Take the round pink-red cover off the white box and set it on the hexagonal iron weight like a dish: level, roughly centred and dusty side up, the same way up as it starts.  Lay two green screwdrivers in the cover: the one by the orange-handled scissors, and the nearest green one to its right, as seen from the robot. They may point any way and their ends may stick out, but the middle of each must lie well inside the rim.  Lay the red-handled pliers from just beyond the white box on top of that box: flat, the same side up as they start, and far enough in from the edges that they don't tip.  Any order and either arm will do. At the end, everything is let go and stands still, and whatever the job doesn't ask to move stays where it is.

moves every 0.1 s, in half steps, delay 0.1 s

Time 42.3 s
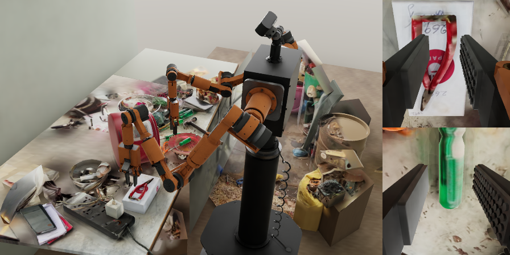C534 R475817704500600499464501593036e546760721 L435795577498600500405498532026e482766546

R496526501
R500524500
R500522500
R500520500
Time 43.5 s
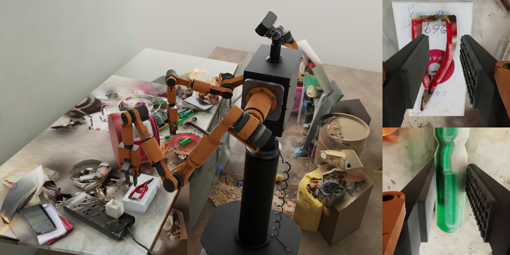C534 R474824704500600500464500593023e546761719 L435795577498600500405498532026e482766546

R500500500500500500478
R500500500500500500478
R500480500504500491490
R502460500507500481490
R512442502507500483490
R517430507506500487490
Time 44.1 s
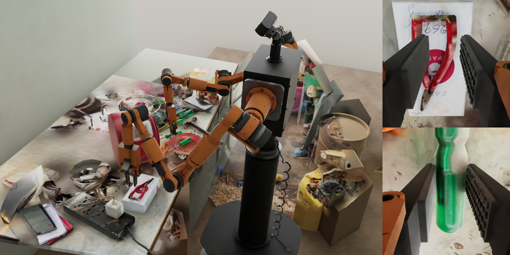C534 R476820704509600503464501593023e542756718 L435795577498600500405498532026e482766546

R512428500499500504490
R505424495492500521490
R518454471493490517490
R530484448497480508490
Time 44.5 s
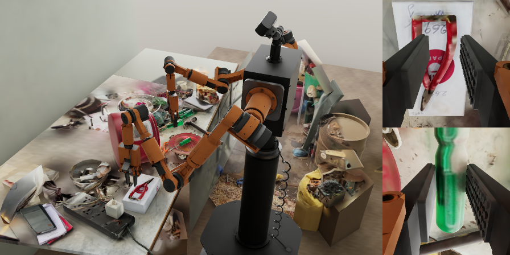C534 R477804703503600502463499593023e541755719 L435795577498600500405498532026e482766546

R544496414497470504490
R551500395495466503490e526534446
R557502386495464505490
R557502388495464505490
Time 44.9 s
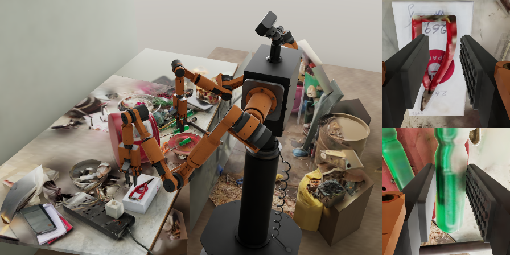C534 R487802685499600500443500582023e546761712 L435795577498600500405498532026e482766546

R545502407497468504490
R538504424497474504490
R523512453498486502490
R512522478e507508507
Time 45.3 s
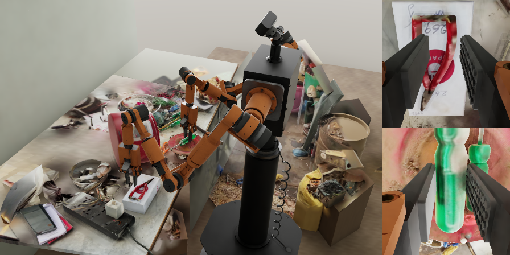C534 R496803666496600497427499568023e550766704 L435795577498600500405498532026e482766546

R505514493e499502514
R500504498
hold
hold
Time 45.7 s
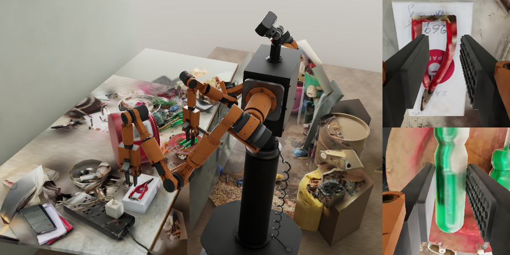C534 R498806664497600496426500567023e551767704 L435795577498600500405498532026e482766546

hold
R500512502
R500526502500498500490
R502530500
R502526500
R500514500500500500514e501502514
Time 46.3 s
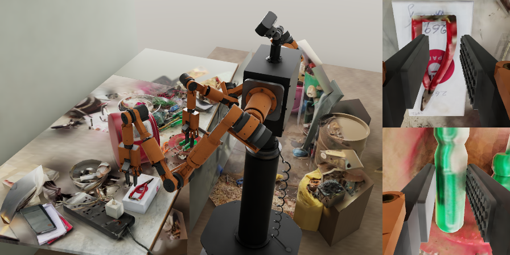C534 R497810664496600496426500567023e553768705 L435795577498600500405498532026e482766546

R500504500500500500512e496498513
R500502502500500500511
hold
hold
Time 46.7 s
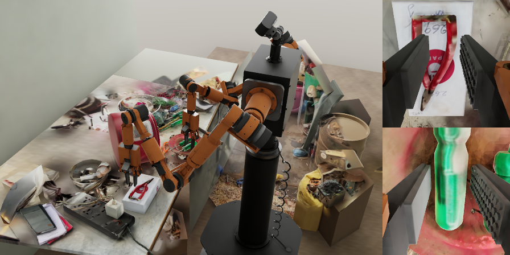C534 R497811664496600496426500567032e553768706 L435795577498600500405498532026e482766546

hold
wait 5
R500482500
R500464500
R503452507
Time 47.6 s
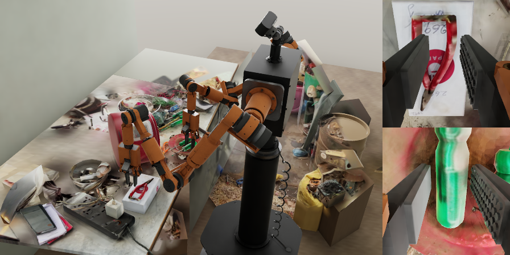C534 R497810665497600496426500567032e552768707 L435795577498600500405498532026e482766546

R506442513
R513444531505500497500
R518450544507500495500e473474526
R514462537505500497500e481480527
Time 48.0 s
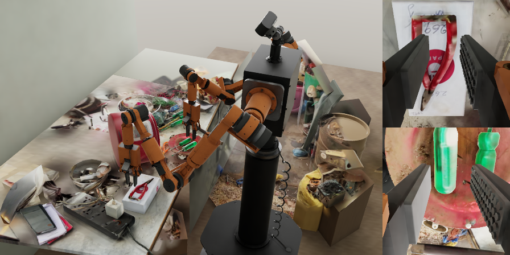C534 R500798669498600498426500567032e548763708 L435795577498600500405498532026e482766546

R509474528503500496500
R504488513
R500496502
hold
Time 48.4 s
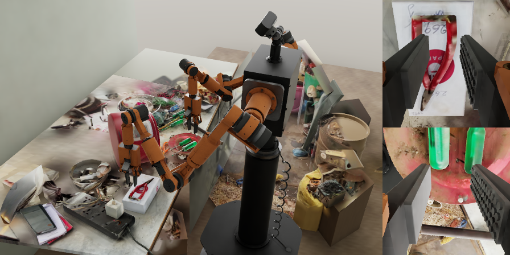C534 R501794673500600500426500567032e545761711 L435795577498600500405498532026e482766546

hold
hold
hold
hold
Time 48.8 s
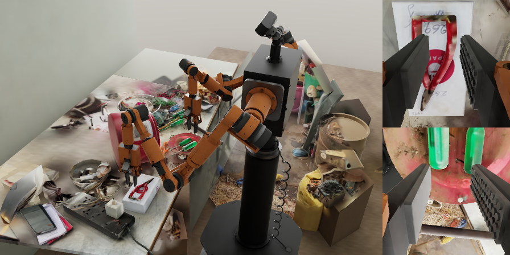C534 R501793674500600500426500567032e545761711 L435795577498600500405498532026e482766546

hold
hold
hold
hold
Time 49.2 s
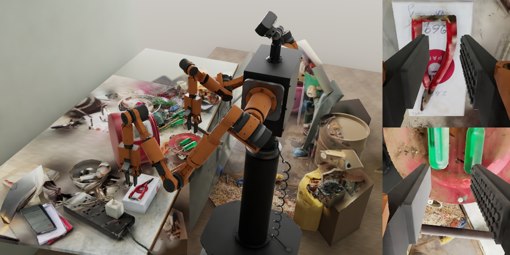C534 R501793674500600500426500567032e545761711 L435795577498600500405498532026e482766546

hold
hold
hold
hold
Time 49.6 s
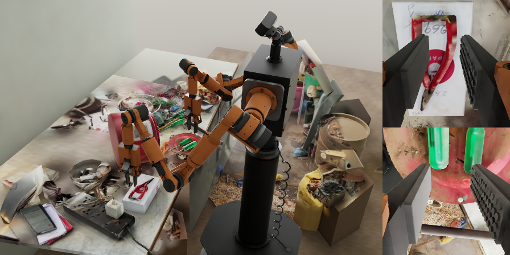C534 R501793674500600500426500567032e545761711 L435795577498600500405498532026e482766546

done
